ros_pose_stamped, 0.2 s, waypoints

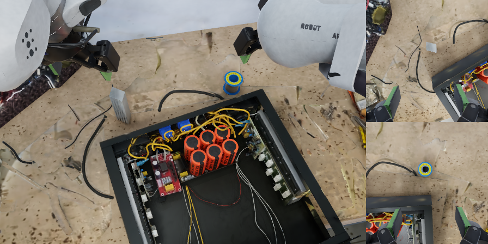R 639 -224 222, 23 4 -97, 17 -99 0, 87. L 610 134 280, 23 -8 -97, -33 -94 0, 87. Camera 204 30 771, 48 -9 -87, -19 -98 0
right_pose: {position: {x: 0.6395, y: -0.2239, z: 0.2216}, orientation: {x: -0.989, y: -0.084, z: -0.118, w: 0.011}}
right_gripper: {position: 0.0872}
left_pose: {position: {x: 0.6098, y: 0.1343, z: 0.2800}, orientation: {x: 0.978, y: -0.167, z: 0.120, w: 0.022}}
left_gripper: {position: 0.0870}

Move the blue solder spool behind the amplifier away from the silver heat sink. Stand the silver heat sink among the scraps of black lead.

right_pose: {position: {x: 0.6727, y: -0.2104, z: 0.1845}, orientation: {x: -0.991, y: -0.084, z: -0.105, w: 0.009}}
left_pose: {position: {x: 0.6398, y: 0.1137, z: 0.2466}, orientation: {x: 0.979, y: -0.176, z: 0.106, w: 0.016}}
left_gripper: {position: 0.0876}
